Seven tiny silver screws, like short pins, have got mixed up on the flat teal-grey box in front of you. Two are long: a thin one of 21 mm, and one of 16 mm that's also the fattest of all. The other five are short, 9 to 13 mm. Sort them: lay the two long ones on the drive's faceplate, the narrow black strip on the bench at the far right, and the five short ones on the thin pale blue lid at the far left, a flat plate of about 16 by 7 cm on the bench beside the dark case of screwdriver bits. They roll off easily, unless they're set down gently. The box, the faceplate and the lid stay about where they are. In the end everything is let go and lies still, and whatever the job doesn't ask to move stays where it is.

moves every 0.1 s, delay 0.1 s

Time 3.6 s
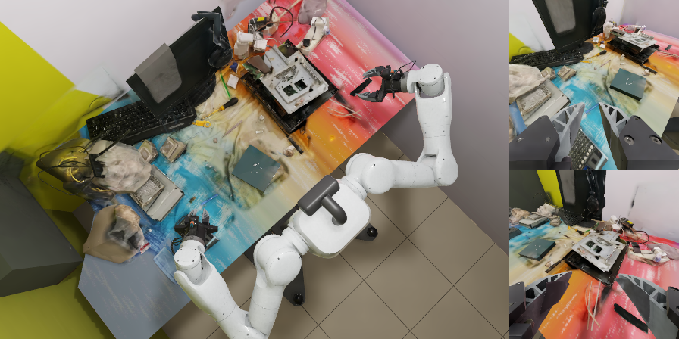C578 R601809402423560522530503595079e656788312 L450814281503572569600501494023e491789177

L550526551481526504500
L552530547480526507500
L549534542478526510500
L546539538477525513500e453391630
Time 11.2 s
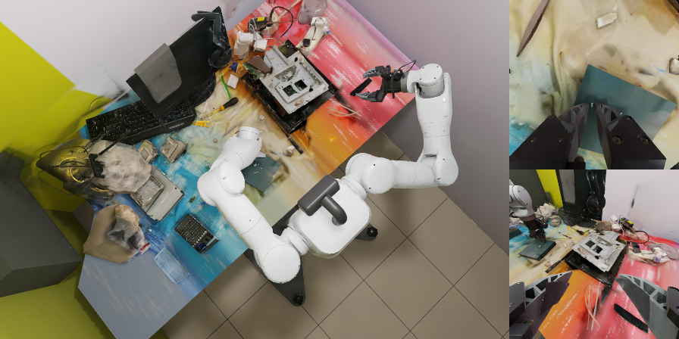C578 R601809402423560522530503595079e656788312 L490865339500600500598500481009e474739291

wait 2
L500501500500500500495
L500501500500500500495
L500501500500500500495
hold
L499497500
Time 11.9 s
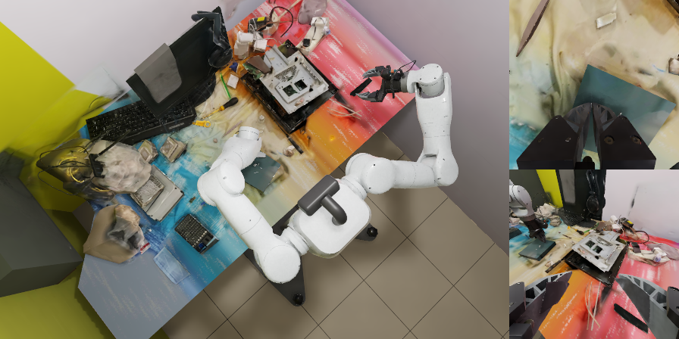C578 R601809402423560522530503595079e656788312 L490865339500600500598500481001e474739290

L499494500
L499489495
L499486490500500500508
L498486489
L499487490
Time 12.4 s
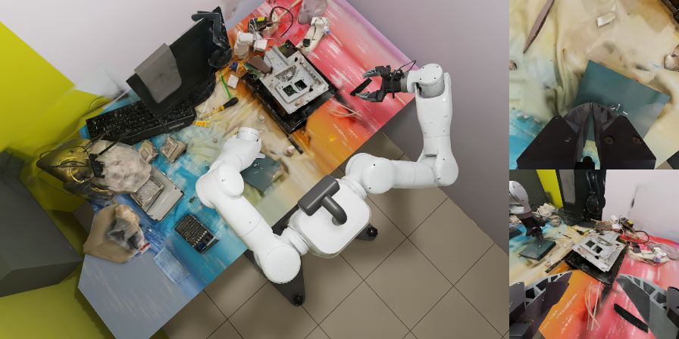C578 R601809402423560522530503595079e656788312 L489861337499600500598500481001e473735288

L500492495
L500497499
hold
hold
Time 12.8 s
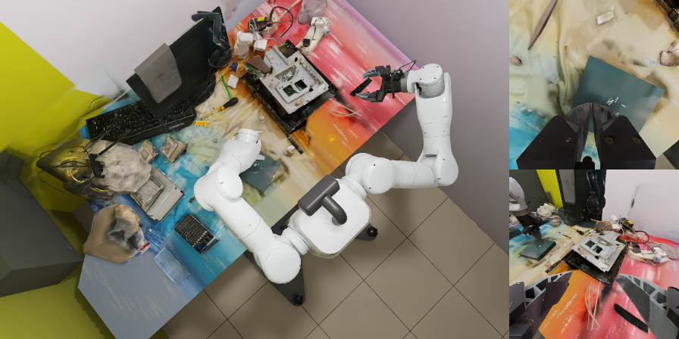C578 R601809402423560522530503595079e656788312 L489858335499600500598501481001e473732286

R492500499500499500460 L498493497
R485501498500498500460 L496486494500499500500
R471502494500496500460 L487479485500498500500
R462502491500494499464e501495506 L480476476500498500500
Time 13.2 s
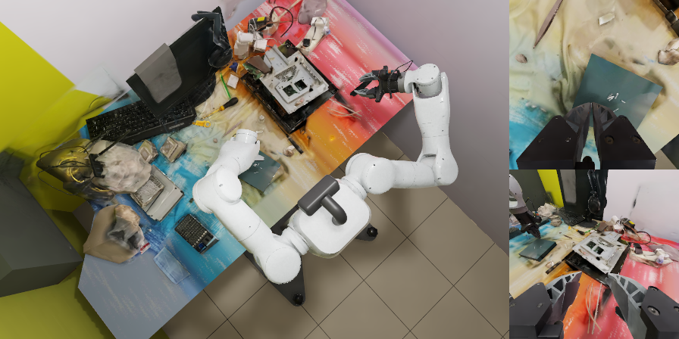C578 R597810401423560521528503596039e656788313 L488855333500600500598500482001e471730282

R449504484500492498477e501494510 L469477462500497500500
R442509479499491497491 L463479453500496500500
R437511472498489496500 L457484447500495500500
R436511469499489494500 L456487445499495500500
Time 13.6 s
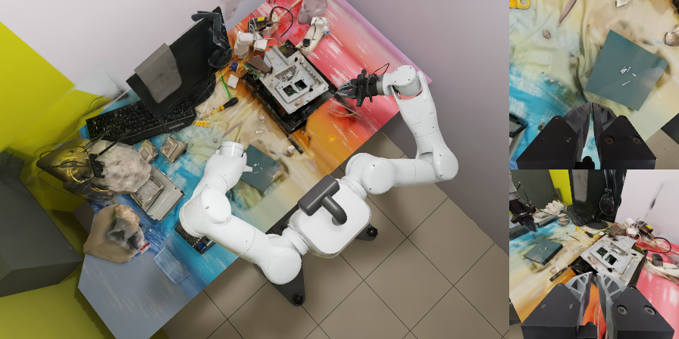C578 R576812395423563513519503598010e656787317 L474846318499600501599501486001e465722266

R438513464500489493500 L455491442499494499500
R440514460500488492500 L455493443500494499500
R444516457499488491500 L455497443500494500500
R446518455500489490500 L456498443500495500500
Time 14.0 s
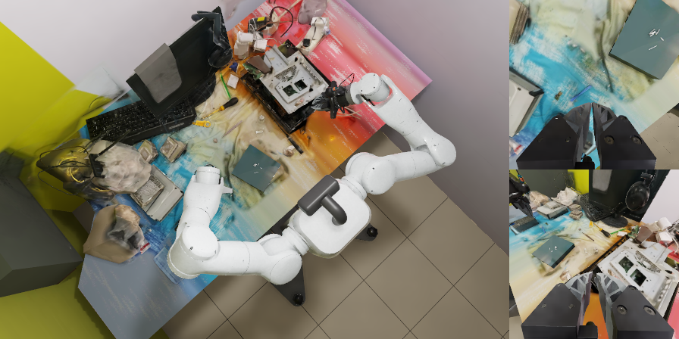C578 R552818381429571502505502600010e653784328 L455843295499600500600501492001e459719241

R449520453501489488500 L456501443500495499500
R451521451501488487500 L455503443500494499500
R455523450502488485500e452420573 L453505444500493500500
R460526451503488483500e421390572 L453507444500493500500
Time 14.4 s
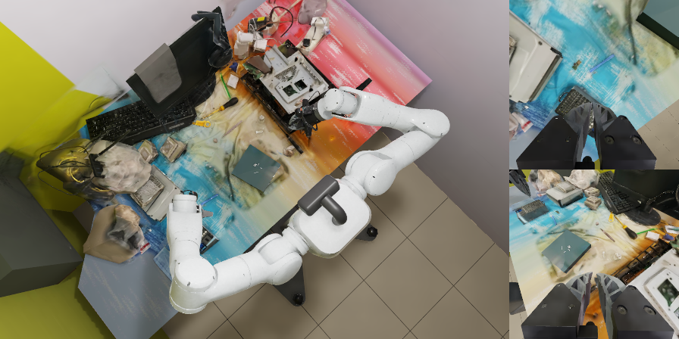C578 R531825363442581493493503600010e642771349 L437843272500600500600500498001e459721222

R463533449505487479500e387395562 L452511443499494500500
R465540446505487476500e365425544 L452513443499494501500e497515479
R465542445506487477500e360460523 L455518446499494501500e493522479
R467541447506487479500 L459522450501494500500
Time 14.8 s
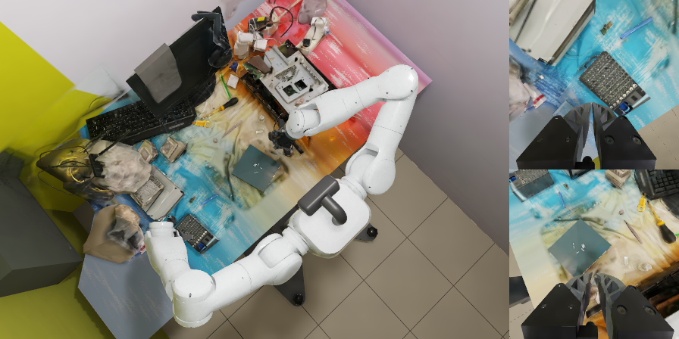C578 R516837344466594492480501598010e604739369 L419848249500600500600500505001e459725214

R473538458505489482500 L465525457500495500500
R478535467505491485500 L471527462499496500500
R485530477504493488500 L481526475499497500500
R489526483503495490500e447503473 L487524483
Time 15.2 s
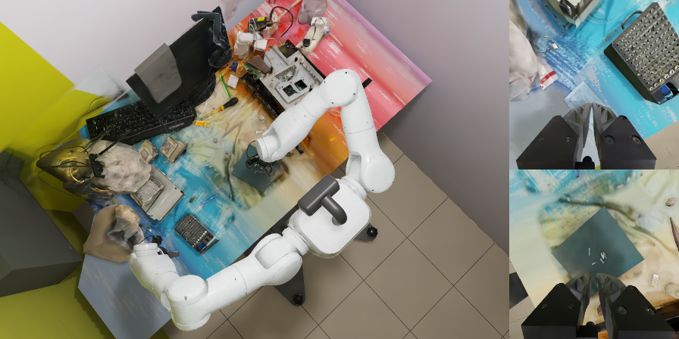C578 R506851329491600497467500594010e563738366 L406858233500600500599500510001e455735210

R493519491503497493500e462496475 L493518493500499500500
R496512499503497496500 L496512496e497514495
R498505501 L498506500e499508495
R500503500e495498495 L500502501
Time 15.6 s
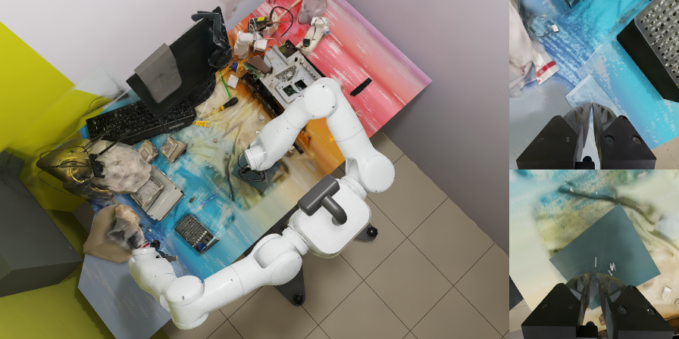C578 R503858325499600499463500593010e549738359 L403865230500600500599500512001e453741209

R501501500e497497496
hold
hold
hold
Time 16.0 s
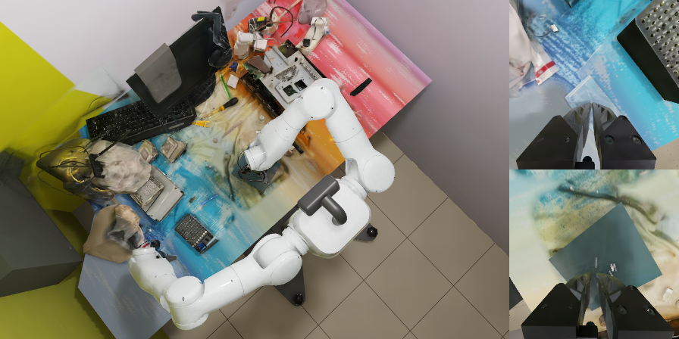C578 R503858325500600499463500593010e548738358 L403865230500600500599500512001e453742209

hold
L499501499
L498502499
L498503499500499500500
L498503499
L498503499
L499502499
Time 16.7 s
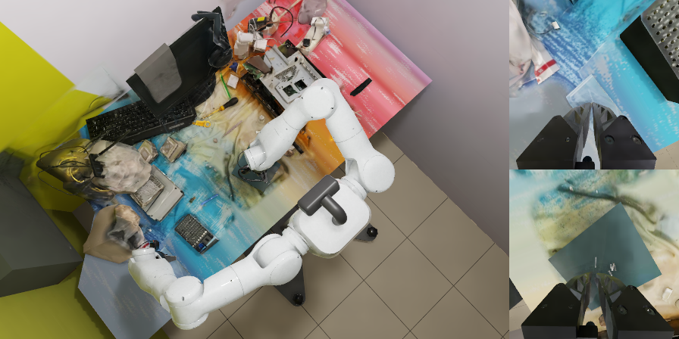C578 R503858325500600500463500593010e548738358 L402866229500600500599500513001e453743209

L499502499
L499503499
L499504499
L499503499
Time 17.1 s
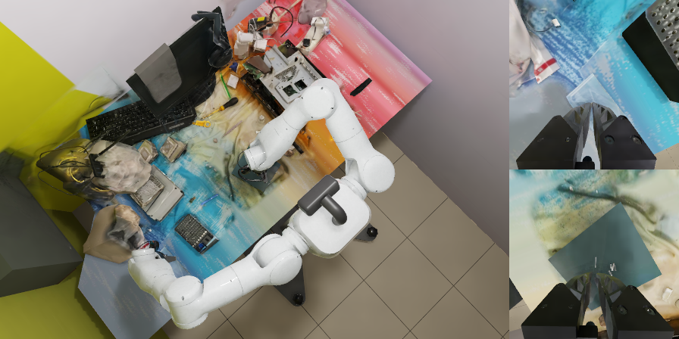C578 R503858325500600500463500593010e548738358 L402867229500600500599500513001e452744209

L498503499
L498503500
L499502500
L499502500
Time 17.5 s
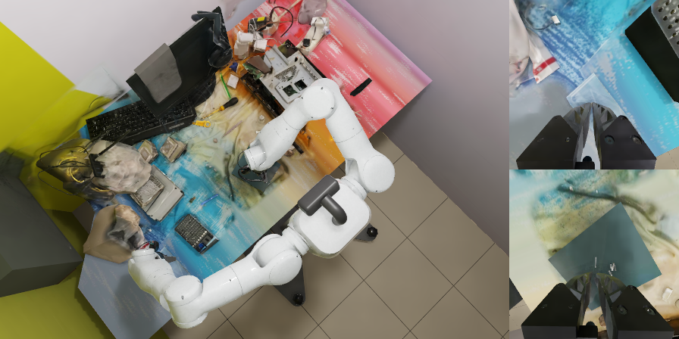C578 R503858325500600500463500593010e548738358 L401868229500600500599500513001e452745209

L500503500
L500504500
L499504500
L499503500
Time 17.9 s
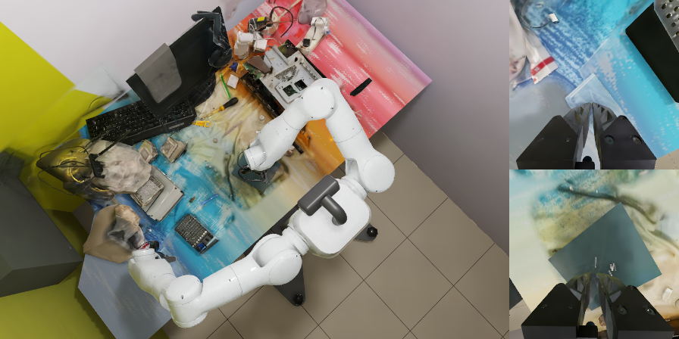C578 R503858325500600500463500593010e548738358 L401869229500600500599500513001e452746209

L499503500
L499503500
L499503500
L499503500
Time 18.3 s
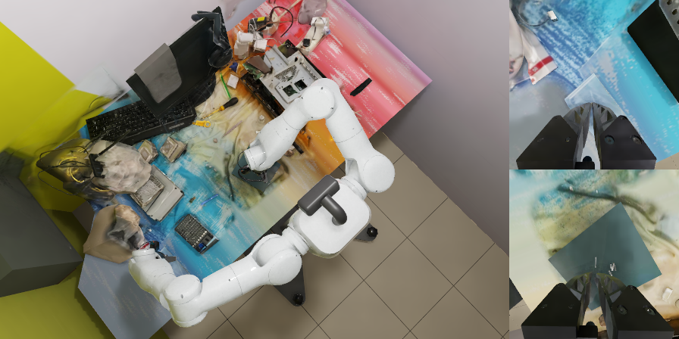C578 R503858325500600500463500593010e548738358 L401870229500600500599500513001e451747209

L500503500
L500500500
hold
hold
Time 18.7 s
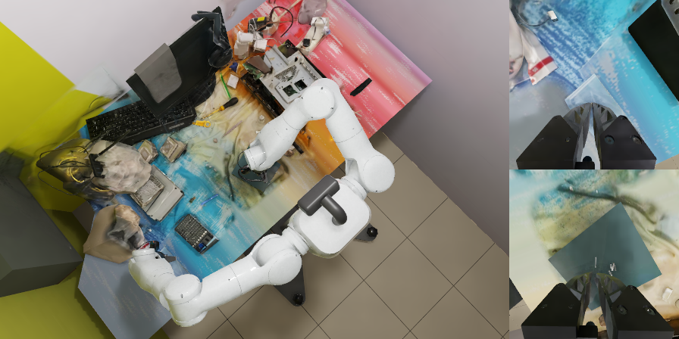C578 R503858325500600500463500593010e548738358 L401871229500600500599500513001e451747209

hold
hold
R499502499
R498503499
R497503498e492496491
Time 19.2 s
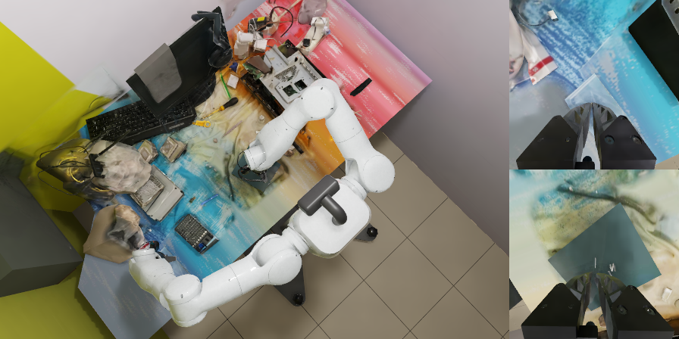C578 R503858325500600500463500593010e547738357 L401871229500600500599500513001e451747209

R497504498e491494489
R496503501
R497502501
R497503499
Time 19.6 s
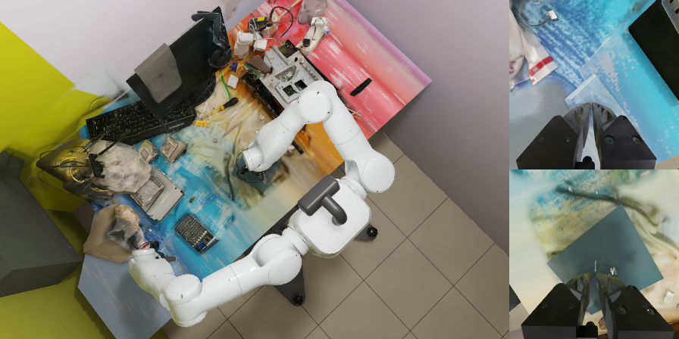C578 R502860325500600500463500593010e545737354 L401871229500600500599500513001e451747209

R497504498
R498505498e493498492
R498505498e492497491
R497503501
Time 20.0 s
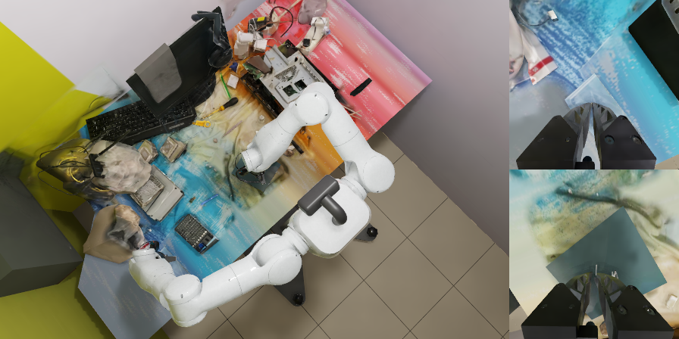C578 R501861324500600499463501593010e543737353 L401871229500600500599500513001e451747209

R497502500
R499503499
R500505499
R500506499
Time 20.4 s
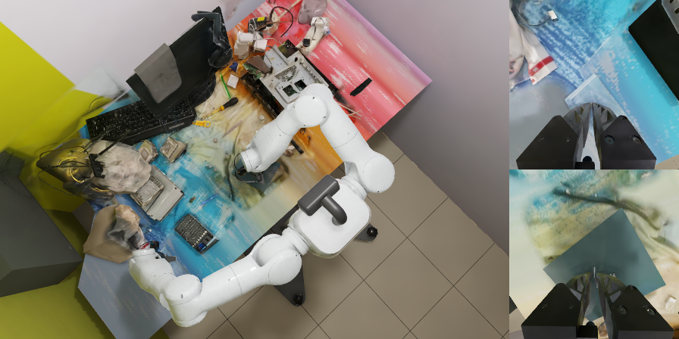C578 R500862325500600500463500593010e542737352 L401871229500600500599500513001e451747209

R500506499
R500505499e495500495
R500504500e495498494
R500502501
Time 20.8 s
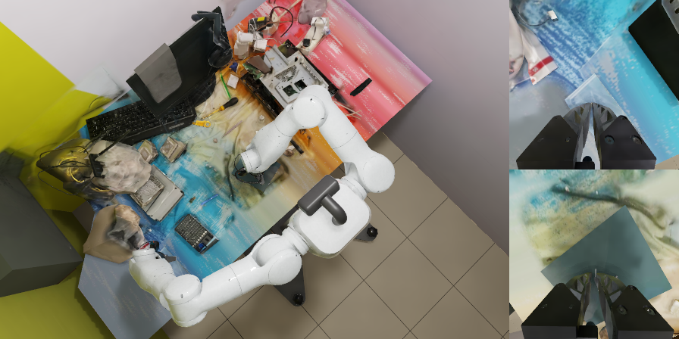C578 R500864324500600499463501593010e541738351 L401871229500600500599500513001e451747209

R500500500
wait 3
R500501500
R500503500
R500502500
R500502500
R500502500
R500502500
R500502500
R500502500
R500502500
R500502500
R500502500500500500495 L500500500500500500514
R500501500500500500495 L500500500500500500509
R500501501500500500495
